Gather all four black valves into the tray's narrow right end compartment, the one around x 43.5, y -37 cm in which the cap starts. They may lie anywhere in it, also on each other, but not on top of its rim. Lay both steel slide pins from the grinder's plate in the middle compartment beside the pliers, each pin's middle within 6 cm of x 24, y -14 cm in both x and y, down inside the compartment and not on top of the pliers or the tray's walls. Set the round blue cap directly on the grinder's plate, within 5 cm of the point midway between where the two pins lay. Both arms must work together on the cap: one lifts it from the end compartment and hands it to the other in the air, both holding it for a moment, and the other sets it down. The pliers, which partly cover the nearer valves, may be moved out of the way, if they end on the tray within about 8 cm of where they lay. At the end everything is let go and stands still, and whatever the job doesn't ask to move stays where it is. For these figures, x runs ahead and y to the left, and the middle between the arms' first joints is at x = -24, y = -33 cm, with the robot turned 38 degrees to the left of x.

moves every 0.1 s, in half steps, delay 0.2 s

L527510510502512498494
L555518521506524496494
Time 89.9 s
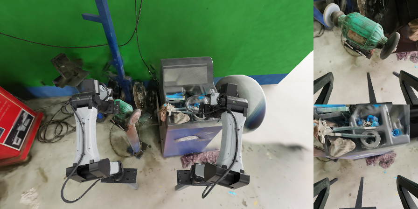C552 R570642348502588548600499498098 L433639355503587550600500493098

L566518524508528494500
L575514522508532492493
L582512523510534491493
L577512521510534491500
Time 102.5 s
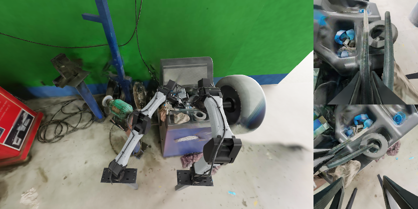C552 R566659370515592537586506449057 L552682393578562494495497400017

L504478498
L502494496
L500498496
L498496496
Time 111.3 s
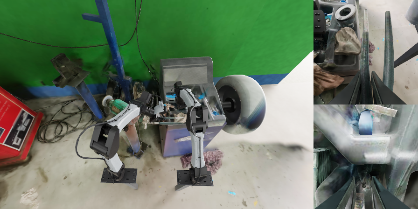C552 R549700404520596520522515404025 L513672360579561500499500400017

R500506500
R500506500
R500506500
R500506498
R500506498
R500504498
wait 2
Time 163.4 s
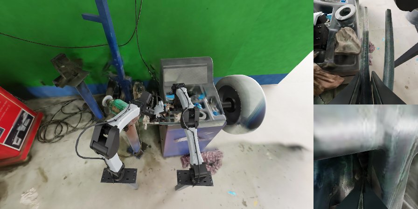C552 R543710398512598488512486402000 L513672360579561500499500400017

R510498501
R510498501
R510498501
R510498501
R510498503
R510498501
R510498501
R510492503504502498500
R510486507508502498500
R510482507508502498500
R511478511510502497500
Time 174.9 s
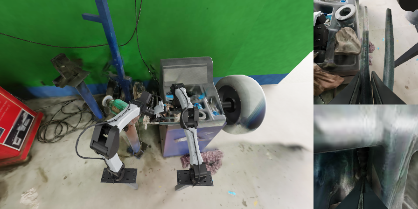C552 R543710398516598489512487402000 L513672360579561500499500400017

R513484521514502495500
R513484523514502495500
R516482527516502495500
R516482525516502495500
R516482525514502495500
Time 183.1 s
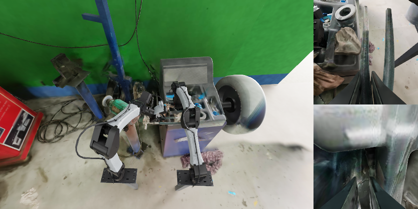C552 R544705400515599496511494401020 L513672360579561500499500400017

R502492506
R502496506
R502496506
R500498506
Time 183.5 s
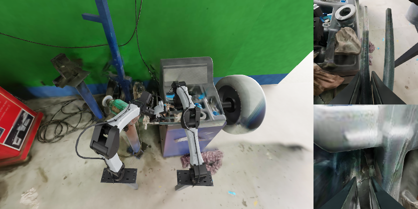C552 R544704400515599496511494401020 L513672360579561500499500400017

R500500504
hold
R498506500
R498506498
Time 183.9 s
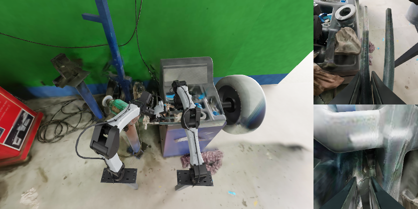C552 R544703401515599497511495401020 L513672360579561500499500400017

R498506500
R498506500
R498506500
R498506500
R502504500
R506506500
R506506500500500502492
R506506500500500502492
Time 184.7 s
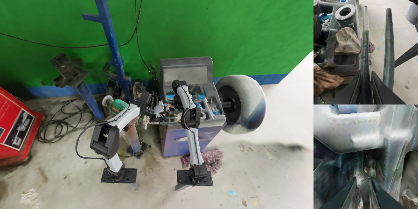C552 R545703401515599498511496401020 L513672360579561500499500400017

R506506496498500502492
R510502493
R510502497498500500493
R508504498498500500494
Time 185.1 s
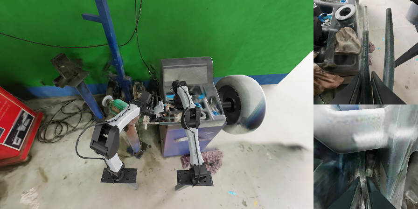C552 R544704402514599498510497401008 L513672360579561500499500400017

R506508500
R504514500
R504514500
R502520498
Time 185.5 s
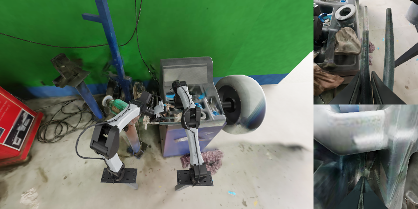C552 R545704402514599499510497401000 L513672360579561500499500400017

R499526490492500500500
R491526485488498503500
R479532477486496505500
R467538476485494509500
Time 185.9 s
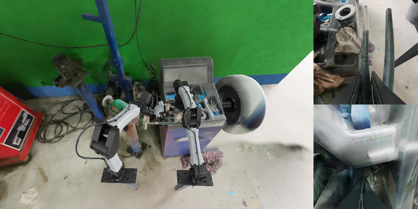C552 R548703406518598504508502400000 L513672360579561500499500400017

R458540472483494511500
R452536469481494515500
R450536469481494515500
R448536471483494515500
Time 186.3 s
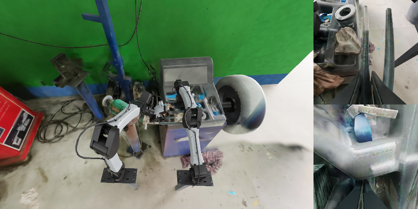C552 R551703406521598504507503400000 L513672360579561500499500400017

R448536471483494517500
R448536469481494517500
R448536471481494517500
R454536473483494517500
R454534473483494517500
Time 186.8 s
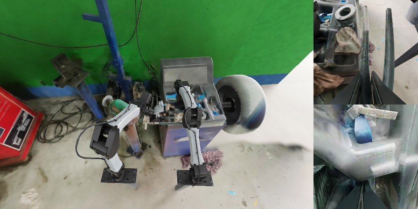C552 R552704406522597504507503400000 L513672360579561500499500400017

R454536471483494517500
R454534473483494517500
R454534471483496517500
R454534473483496517500
R454534471483494517500
R454534473483496517500
R454536471483496517500
R454534473483496517500
R500500500500500500500
hold
R494502498
R492502496
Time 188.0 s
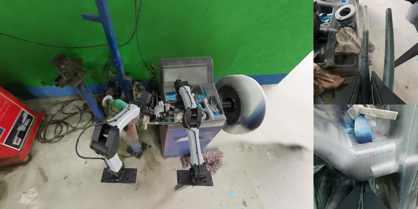C552 R552704406522597504508503400000 L513672360579561500499500400017

R486504497498498506500
R486504495498498506500
R484492497500498506500
R484482497504496506500
R482470499506494506500
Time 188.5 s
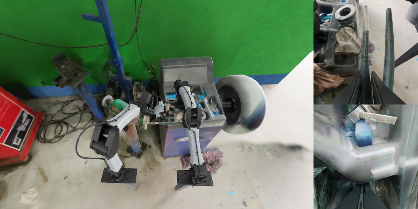C552 R552703407524597504508503400000 L513672360579561500499500400017

R480460497506492506500
R478448497508482506500
R476434495512472505500
R472422494512458505500
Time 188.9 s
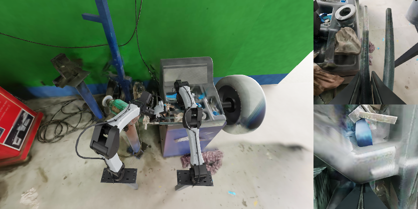C552 R552703407524597505508503400000 L513672360579561500499500400017

R469416492514450507500
R468422498515444509514
R466424504519442509506
R464428508519440511505
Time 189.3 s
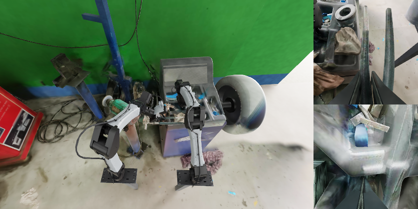C552 R553699403524597508523502403002 L513672360579561500499500400017

R464432508517438513500
R462436508515438515508
R464440508515436517505
R467440510515438517507
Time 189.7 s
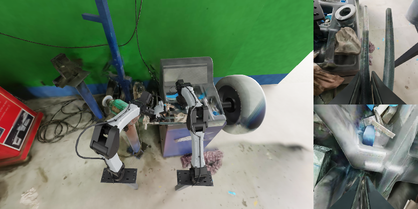C552 R552697402522596515547504412009 L513672360579561500499500400017

R467438510517436517505
R465436512519436517508
R463434510517436517506
R463436512517452515500
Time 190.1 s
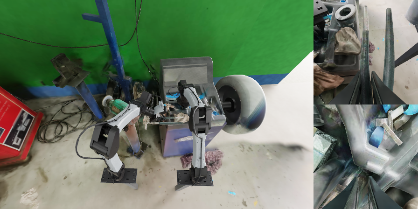C552 R552696401516597519565504425017 L513672360579561500499500400017

R463440514519466515500
R463442514519478515500
R465442514519484515500
R467440516519488515500
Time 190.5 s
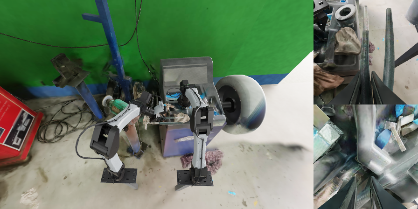C552 R552695401510597520580504440022 L513672360579561500499500400017

R467440516519490515500
R471446514517492513500
R477464509513494509500
R484484507506496508500
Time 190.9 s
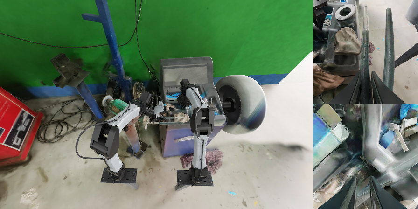C552 R550691401506597525582510444022 L513672360579561500499500400017

R492500502
R494504500
R498504500
R500504500
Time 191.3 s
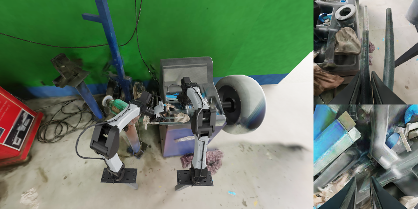C552 R549687403502596529583515446022 L513672360579561500499500400017

R500504500
R500504500
R500504500
R500504500
R500504500
R500504500
R500504500
R500504500
R500506502498490492500
R500508502495478486500
R500510504495468480500
R502512506495464476500
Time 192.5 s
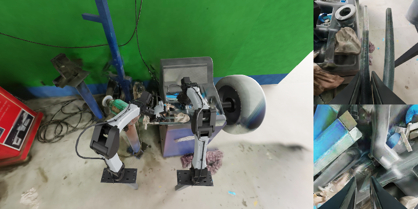C552 R548687403501596529583515446022 L513672360579561500499500400017

R505514510496462472500
R507514510494462470500
R509514510494462470500
R509514511494462470500
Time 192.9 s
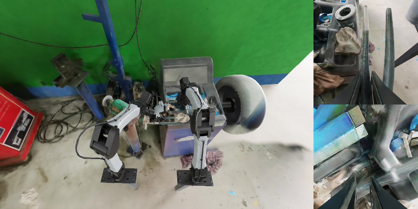C552 R548688402504596528592507462022 L513672360579561500499500400017

R509514511496462470500
R509512511496462470500
R509514510494462470500
R509516510494462472500
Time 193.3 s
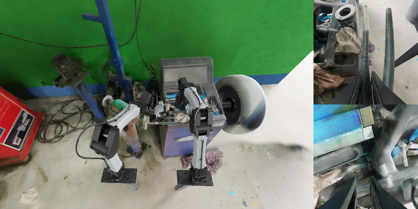C552 R548689403510595528598496480022 L513672360579561500499500400017

R509524511494466474500
R507528510495470476500
R506540504493476478500
R508550498491482481500
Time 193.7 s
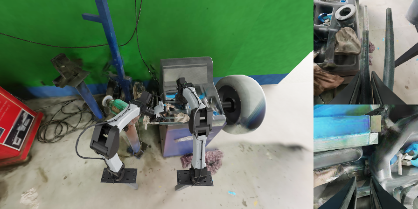C552 R548689404514594531599486497022 L513672360579561500499500400017

R508558494491488485500
R508554494491494489500
R508550492491496490500
R506538496492498492500
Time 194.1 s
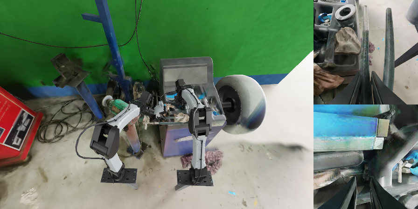C552 R548693405517593532598480506022 L513672360579561500499500400017

R506538494492498492500
R506540496494498492500
R506544494494500492500
R506544492492500492500
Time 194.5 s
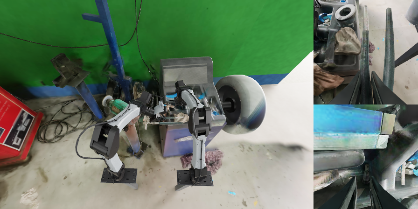C552 R548696405517593532598480507022 L513672360579561500499500400017

R506538494492500492500
R504534496494500492500
R504532494494500494500
R504530494494500494500
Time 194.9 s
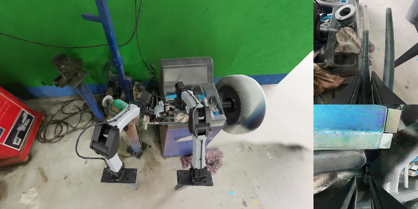C552 R548698405517593532598479507022 L513672360579561500499500400017

R506528494494500494500
R504526494494500494500
R504524494494500494500
R502516496496500496500
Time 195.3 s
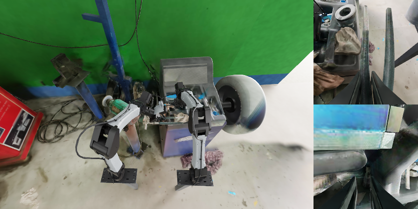C552 R548699405518593532597479507022 L513672360579561500499500400017

R502506498
hold
hold
hold
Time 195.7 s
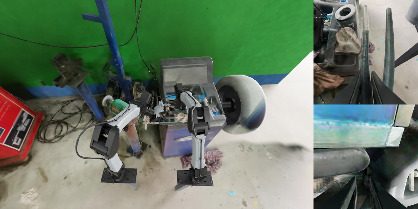C552 R548702404520593530597477508022 L513672360579561500499500400017

R506508500
R510516499
R514520501
R516518503
R514514503
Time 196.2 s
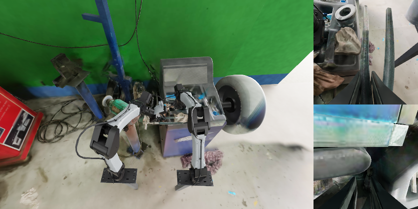C552 R549704404520593530597477508022 L513672360579561500499500400017

R512516503
R514518503
R514514503
R514514501
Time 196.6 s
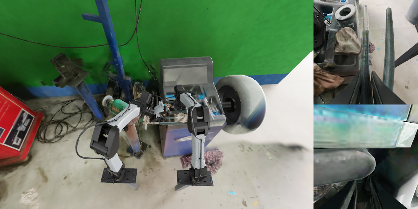C552 R549705404520593530597476509022 L513672360579561500499500400017

R516516501
R516516501
R516516501
R516516501
R516516501
R516516501
R516516501
R516516501
R516516501
R516516501
R516516501
R516516501
R516516501
R516516501
R516516501
R516516501
R512504499
R508492500
R510488499
R510482501
R512484503
R514486507
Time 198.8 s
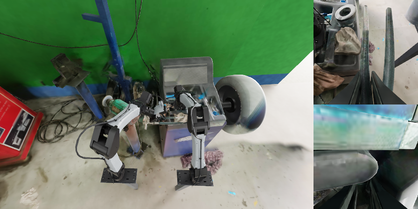C552 R549706404520593530597476510022 L513672360579561500499500400017

R514486507
R512486507
R512486507
R514486507
R514486507
R510486507
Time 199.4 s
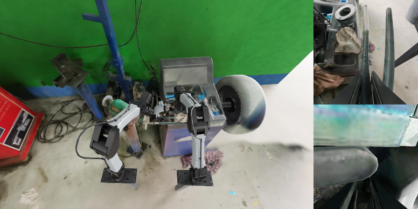C552 R549706404520594529597476510022 L513672360579561500499500400017

R504488508
R500488508
R498492506
R498494504
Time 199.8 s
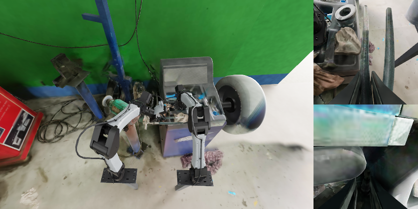C552 R550705404520594529597476509022 L513672360579561500499500400017

R500496502
R500496502
hold
R500496502
hold
R500498502500500500505
R500498502500500500505
hold
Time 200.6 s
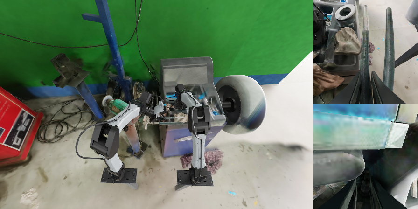C552 R550705404519594529597477509023 L513672360579561500499500400017

R504500498
R504502498
R504502498
R504506498
R504512498
R504516498
R504522498
R504526496
R504530494
